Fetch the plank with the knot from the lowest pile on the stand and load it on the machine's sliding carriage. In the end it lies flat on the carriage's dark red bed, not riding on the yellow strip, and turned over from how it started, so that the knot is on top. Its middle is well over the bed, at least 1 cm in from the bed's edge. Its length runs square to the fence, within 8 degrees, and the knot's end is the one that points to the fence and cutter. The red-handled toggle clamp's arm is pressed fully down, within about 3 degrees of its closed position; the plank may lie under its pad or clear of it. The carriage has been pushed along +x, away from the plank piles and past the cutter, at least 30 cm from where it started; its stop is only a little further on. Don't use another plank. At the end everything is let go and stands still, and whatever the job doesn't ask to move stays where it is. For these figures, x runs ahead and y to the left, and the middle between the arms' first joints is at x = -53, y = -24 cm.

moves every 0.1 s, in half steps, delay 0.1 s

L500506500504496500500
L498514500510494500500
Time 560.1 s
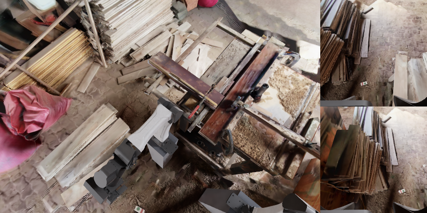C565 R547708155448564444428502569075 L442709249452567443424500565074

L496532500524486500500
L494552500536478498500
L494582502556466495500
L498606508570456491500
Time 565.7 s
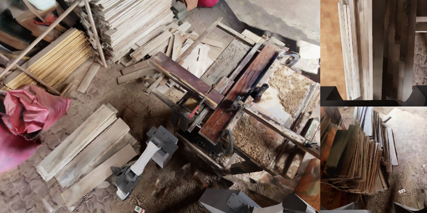C565 R547708155448564444428502569075 L410826284442507581505600494045

hold
L500498500500500500460
L500500500500500500460
L500500500500500500469
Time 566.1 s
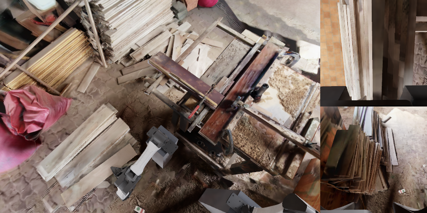C565 R547708155448564444428502569075 L410826284441507581504600494021

L500500500500500498489
L500502500500500498490
L500502500500500498490
hold
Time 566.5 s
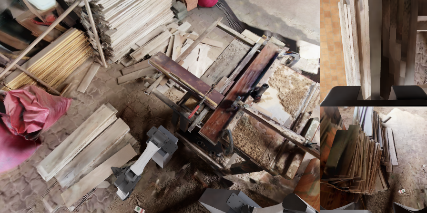C565 R547708155448564444428502569075 L410826284441506580504600495011

L502496502
L502490502
L506470506
L508454506498504498491
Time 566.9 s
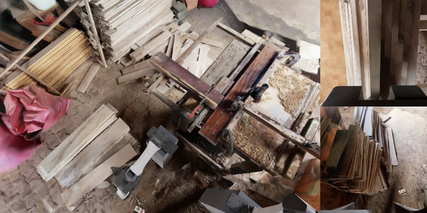C565 R547708155448564444428502569075 L410825285440506579504600495010

L510424506496504498491
L506400500494504502491
L502382494492504506491
L496380488488502510491
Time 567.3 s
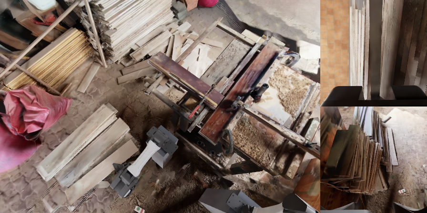C565 R547708155448564444428502569075 L415816290441506581511599501009

L494390484484500514492
L492402482482500516492
L488426478482498518492
L486444478482498518491
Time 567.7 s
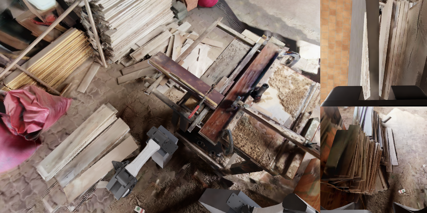C565 R547708155448564444428502569075 L417802292443506582513599502009

L486460478484498518491
L486468478484498518491
L484470476484498518491
L484470476484498518491
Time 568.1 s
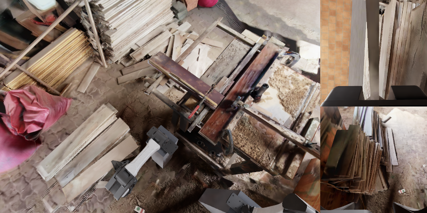C565 R547708155448564444428502569075 L417800292443506582513599501009

L484470476484498518492
L484470476484498518492
L486472478486498516491
L490478482488498514491
L494488488494498508492
L500498496
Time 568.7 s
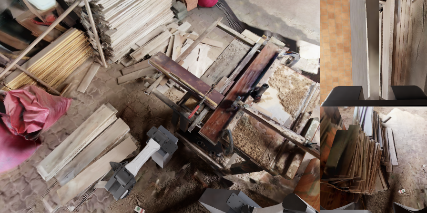C565 R547708155448564444428502569075 L415796289442507581506600495009

hold
hold
hold
hold
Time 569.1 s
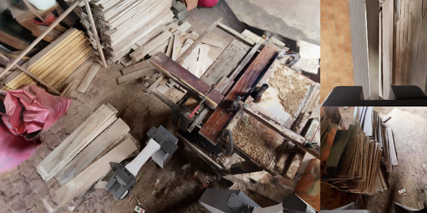C565 R547708155448564444428502569075 L415796289442508581504600494009

L496494506500502500491
L490486514498504502492
L480462532496510508492
L469438548492516514491
L455406575486526522492
L447384591482532526492
L449372605482534530492
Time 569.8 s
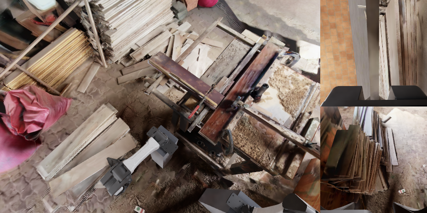C565 R547708155448564444428502569075 L411788297450508586497599489009

L453370611482534532492
L465376616484534534492
L474382620486534534491
L484386624488534538492
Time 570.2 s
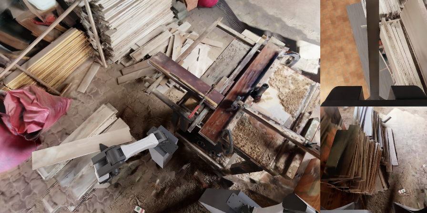C565 R547708155448564444428502569075 L404768316469511595477595482009

L490388628489534540492
L498388630491536544492
L504390632493536548492
L510394632495536550492
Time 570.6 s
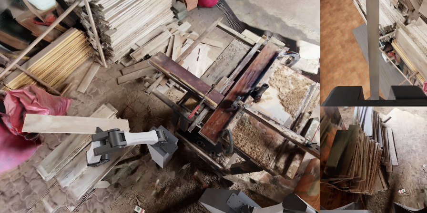C565 R547708155448564444428502569075 L404751338490514598453587483009

L514396634499536554492
L516400630501534558492
L516404628505534560492
L516410620509532562491
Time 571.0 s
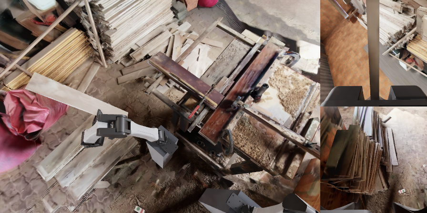C565 R547708155448564444428502569075 L409737360509518598429570494009

L513412616513532564492
L515418612517530564492
L517420612519530564492
L519422610523530566492
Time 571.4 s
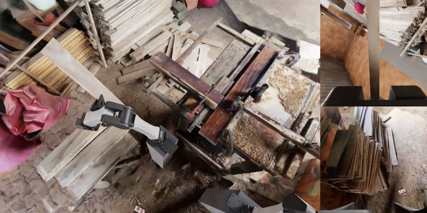C565 R547708155448564444428502569075 L414727379523520595411545512009

L521420610525530566492
L523422610529530568491
L527426608531530566492
L531434608533528566492
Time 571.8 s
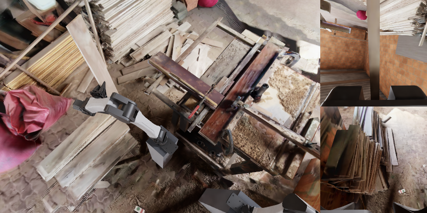C565 R547708155448564444428502569075 L418719397533520592406512531009

L535442608535528564491
L539456608535528560492
L539462610535528558491
L543476613535528554491
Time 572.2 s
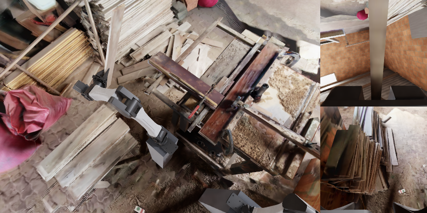C565 R547708155448564444428502569075 L426710414541518590415472544009

L547490613533526552491
L555500613533524548491
L561504615535524548492
L574504617539524550492
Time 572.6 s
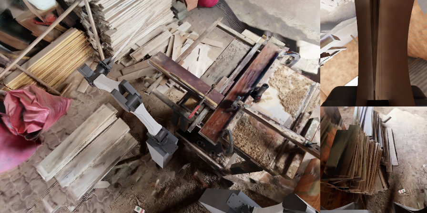C565 R547708155448564444428502569075 L435707431549516586436440548009

L580508621543522553492
L592522625543520551492
L598534629543518551492
L602554627541516547492
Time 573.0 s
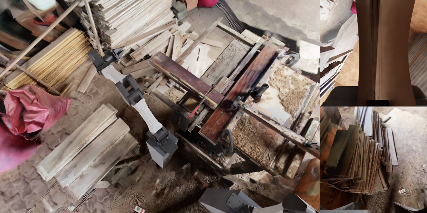C565 R547708155448564444428502569075 L450707449558512581464415539009

L604570625539512546492
L604588617535508540492
L599602611532504536492
L589616597528500530492
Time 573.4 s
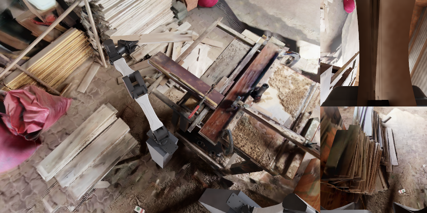C565 R547708155448564444428502569075 L469717467565511575491403522009

L579628587524498526492
L557628567518496518492
L539622554514494512492
L522604536510494506492
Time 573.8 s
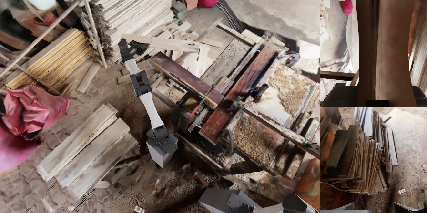C565 R547708155448564444428502569075 L484738478567512573506401511009

L510586526508492502492
L500560520508492500492
L498542518508494500492
L500526516508494498492
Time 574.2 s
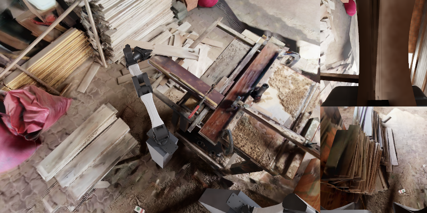C565 R547708155448564444428502569075 L487754480566514574509401510009

L500516514506494496492
L500510512504494496492
L500512510500494494492
L500514508498494492492
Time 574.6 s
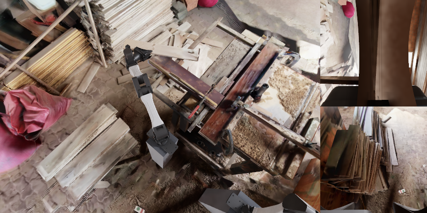C565 R547708155448564444428502569075 L486755481566512575511401506009

L500514508496494492492
L500514508496494492492
L500516508494496492492
L500514506494496492492
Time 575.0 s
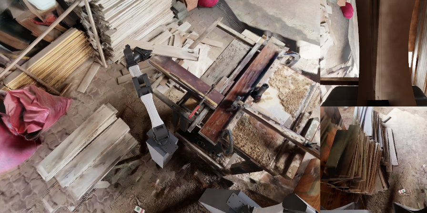C565 R547708155448564444428502569075 L486755481565511575511401505009

L498510506496496494492
L498508506498496496492
L500506504
L500506502
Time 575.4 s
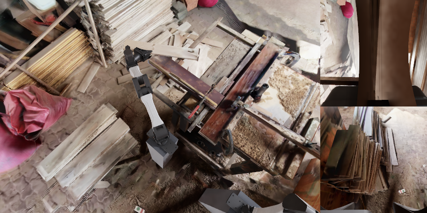C565 R547708155448564444428502569075 L486756481565510575508400506009

L500506502
L500506502
L500506502
L500506502
L500504502
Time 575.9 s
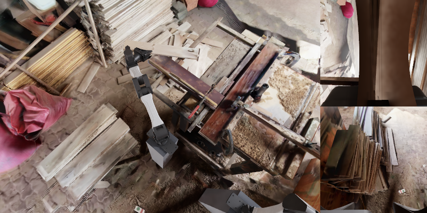C565 R547708155448564444428502569075 L486756481565509575507400506009

L500504500
L500504500
L500504500
L500504500
L500504500
L500504500
L500504500
L500504500
L502504500
L500498500
L500490500
L498472500
L496452498
L490430484498504502492
L482410468498506502492
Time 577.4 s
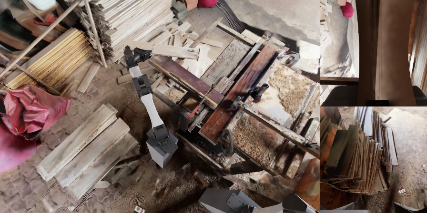C565 R547708155448564444428502569075 L486756481564510576507401507009

L473406444500512502492
L469404424502518500492
L465408406508522500492
L467412398510524498492
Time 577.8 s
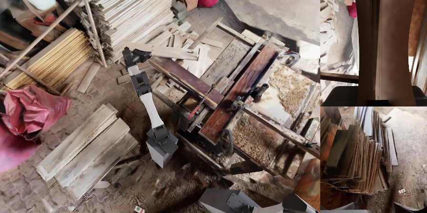C565 R547708155448564444428502569075 L484755476564516575508401514009

L477424400514526498492
L487436406516528498492
L497450422516526498492
L503462436514524498492
